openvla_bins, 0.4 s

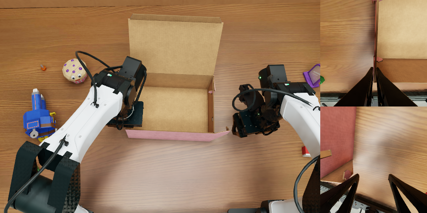R 248 67 859, -20 38 90, 95 -14 27, 61. L -96 45 843, 0 35 94, 100 4 -1, 5. Camera 902, 0 -35 -94

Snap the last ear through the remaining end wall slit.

118 145 116 127 134 163 179 128 128 128 128 128 128 1
